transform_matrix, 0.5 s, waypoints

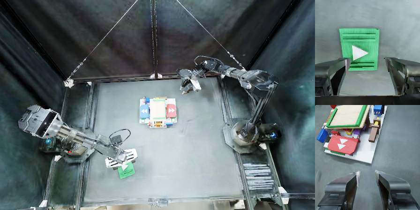R 276 -156 83, -26 58 -77, 96 24 -13, 27. L -123 185 55, 0 -2 -100, 29 -96 2, 60. Camera -269 8 1036, 44 -1 -90, -5 -100 -2
right matrix: -0.109 0.961 -0.255 0.276 0.775 0.243 0.584 -0.156 0.623 -0.134 -0.771 0.083; gripper: 0.027
left matrix: 0.958 0.287 0.000 -0.123 0.287 -0.958 -0.025 0.185 -0.007 0.024 -1.000 0.055; gripper: 0.060

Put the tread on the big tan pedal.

left matrix: 0.956 0.293 0.001 -0.127 0.293 -0.956 0.000 0.193 0.001 0.000 -1.000 0.045
